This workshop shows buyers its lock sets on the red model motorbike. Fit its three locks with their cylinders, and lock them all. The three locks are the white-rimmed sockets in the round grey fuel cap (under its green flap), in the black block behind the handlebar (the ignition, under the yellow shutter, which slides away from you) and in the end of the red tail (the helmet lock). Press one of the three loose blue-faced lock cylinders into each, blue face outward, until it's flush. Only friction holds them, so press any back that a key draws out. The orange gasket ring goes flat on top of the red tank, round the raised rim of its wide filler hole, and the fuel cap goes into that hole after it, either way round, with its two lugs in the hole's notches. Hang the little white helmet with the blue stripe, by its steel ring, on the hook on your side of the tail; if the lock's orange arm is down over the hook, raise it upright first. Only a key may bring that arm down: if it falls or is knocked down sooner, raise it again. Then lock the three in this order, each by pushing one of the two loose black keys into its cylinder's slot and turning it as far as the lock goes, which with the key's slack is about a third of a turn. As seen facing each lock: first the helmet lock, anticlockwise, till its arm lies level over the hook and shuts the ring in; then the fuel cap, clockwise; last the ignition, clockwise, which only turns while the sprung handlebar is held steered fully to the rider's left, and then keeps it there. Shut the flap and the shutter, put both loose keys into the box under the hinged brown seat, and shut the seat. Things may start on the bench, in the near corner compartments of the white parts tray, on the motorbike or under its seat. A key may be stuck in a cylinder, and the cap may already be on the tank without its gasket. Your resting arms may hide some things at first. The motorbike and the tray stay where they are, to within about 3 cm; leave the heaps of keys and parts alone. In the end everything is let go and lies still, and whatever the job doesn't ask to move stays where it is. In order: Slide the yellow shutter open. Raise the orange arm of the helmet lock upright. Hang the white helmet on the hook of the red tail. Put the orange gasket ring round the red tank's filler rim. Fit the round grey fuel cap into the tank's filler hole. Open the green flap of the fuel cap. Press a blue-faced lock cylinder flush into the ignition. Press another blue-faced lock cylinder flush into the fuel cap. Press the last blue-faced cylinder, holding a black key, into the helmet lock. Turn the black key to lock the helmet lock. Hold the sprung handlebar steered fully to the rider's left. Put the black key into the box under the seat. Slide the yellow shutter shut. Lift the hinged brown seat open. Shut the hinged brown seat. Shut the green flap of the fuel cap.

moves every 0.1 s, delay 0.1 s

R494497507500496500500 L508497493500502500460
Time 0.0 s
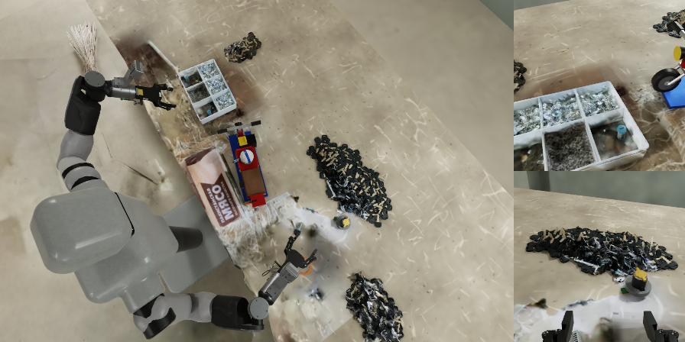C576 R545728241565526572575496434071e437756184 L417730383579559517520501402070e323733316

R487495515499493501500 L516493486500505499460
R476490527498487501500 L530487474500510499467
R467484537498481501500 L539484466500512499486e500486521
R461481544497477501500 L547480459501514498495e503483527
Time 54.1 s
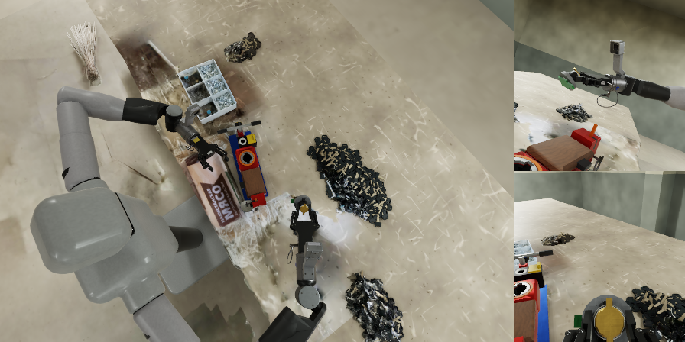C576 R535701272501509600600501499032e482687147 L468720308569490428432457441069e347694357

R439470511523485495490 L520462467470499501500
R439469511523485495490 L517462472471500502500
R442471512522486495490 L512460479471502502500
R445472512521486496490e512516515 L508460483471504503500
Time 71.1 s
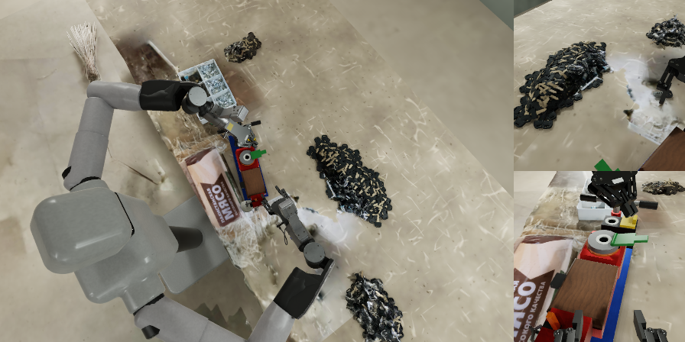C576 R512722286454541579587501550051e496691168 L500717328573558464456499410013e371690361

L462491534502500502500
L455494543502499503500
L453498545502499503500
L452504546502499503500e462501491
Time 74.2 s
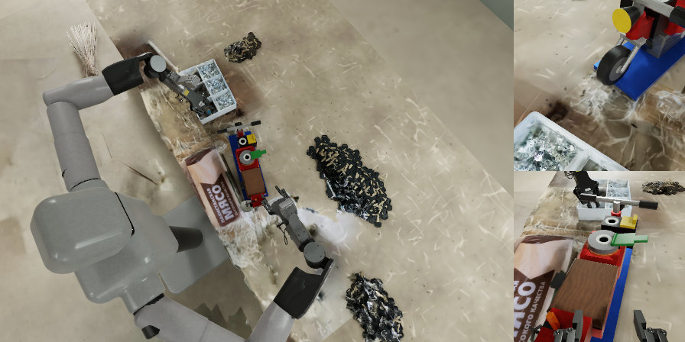C576 R512722286454541579587501550051e496691168 L449752379564570468456499410020e341689355

L500500500501500500485
L500500500501500500485
L500500500500500500485
L500493501
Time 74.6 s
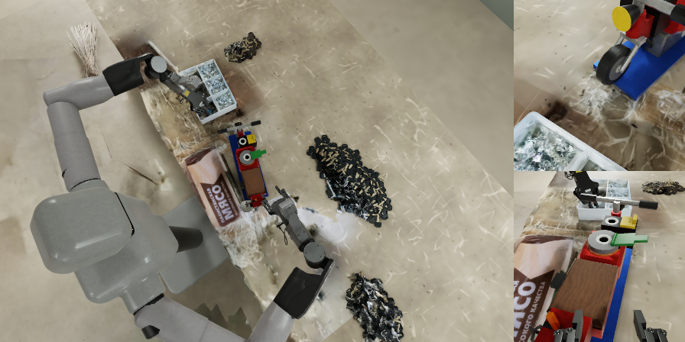C576 R512722286454541579587501550051e496691168 L450752379563571468456500410015e341689355

L500485501
L501477501
L502473501
L502477501
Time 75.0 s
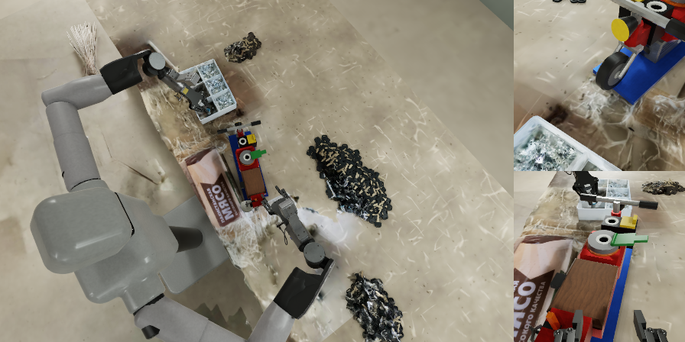C576 R512722286454541579587501550051e496691168 L449746379563571468456498410015e340688355

L501482501
L501490500
L501495501
hold
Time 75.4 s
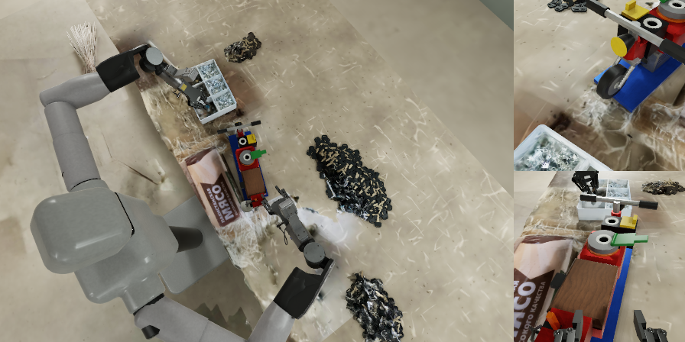C576 R512722286454541579587501550051e496691168 L449742379563571468456499410015e339688355

hold
hold
hold
hold
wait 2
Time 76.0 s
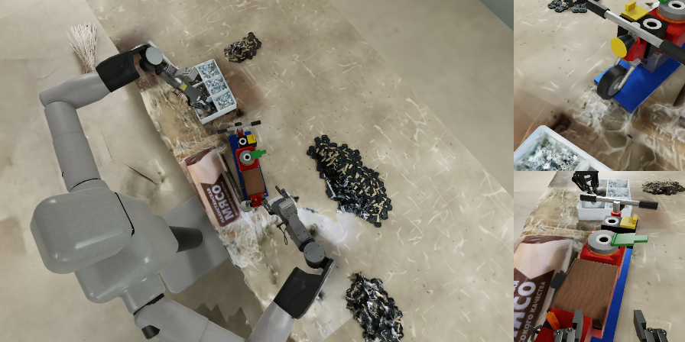C576 R512722286454541579587501550051e496691168 L449741379563571468456499410015e340688355

hold
L507493498499501501490
L514485497498502502490
L528470492498503501490
L536461489497504502490
L541456478497505501490
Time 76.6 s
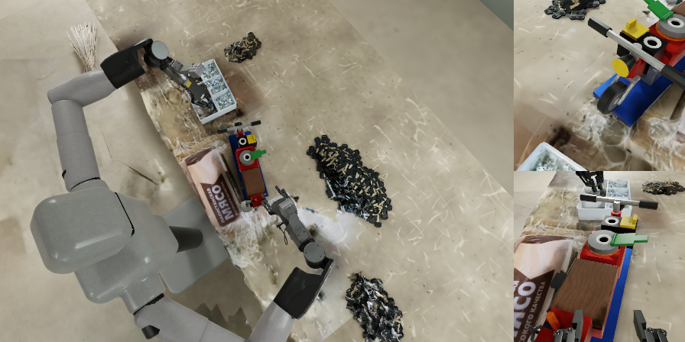C576 R512722286454541579587501550051e496691168 L456734377559572464453494412015e347688357

L542456470498504500490
L538461459499503500490
L535465453
L532475448
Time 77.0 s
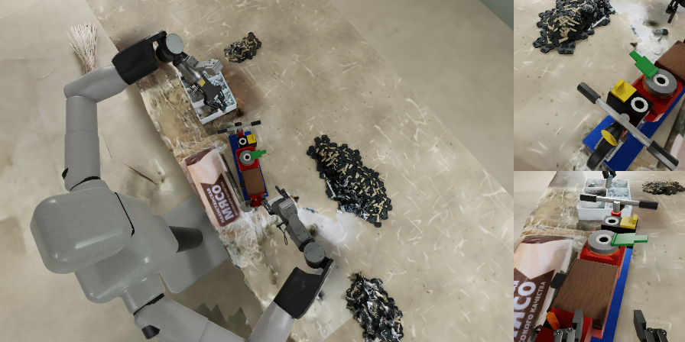C576 R512722286454541579587501550051e496691168 L472718364557572460450491414015e359686360

L531482445502501499490
L527495448503500498490
L524503453504499497490
L516514465503499498490
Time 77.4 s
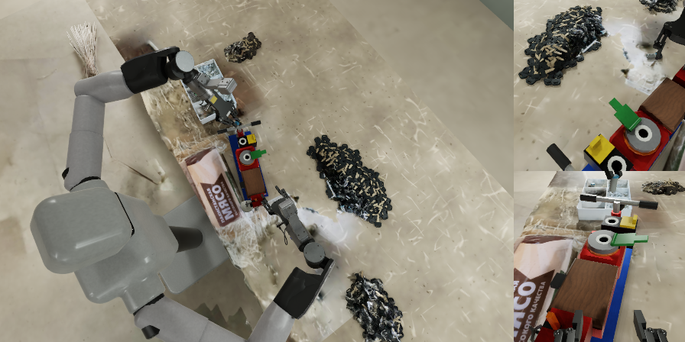C576 R512722286454541579587501550051e496691168 L484712344559571463452495413015e366686361

L512519474503500498490
L505521487
L500519492
L500511498
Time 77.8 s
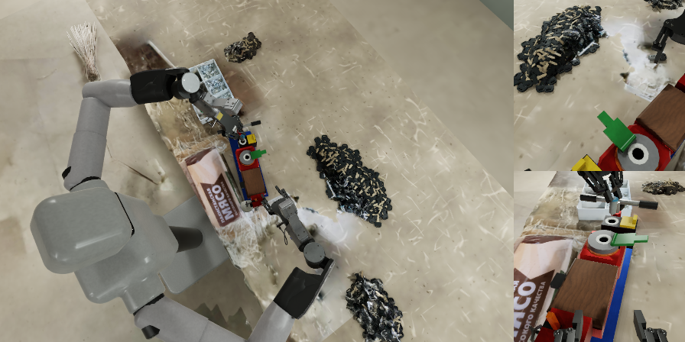C576 R512722286454541579587501550051e496691168 L488718336561571466452499412015e369690361

L500505499
L500502500
hold
L500502500
L500502499
L499502499
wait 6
L501500500501500506490
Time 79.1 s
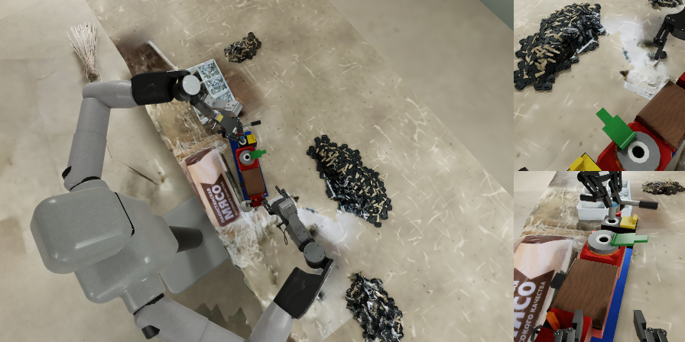C576 R512722286454541579587501550051e496691168 L488720335561571466452499412015e369691361

L502500500503500511490
L504497499504500511490
L503497500504500510490
L503500500502501505490
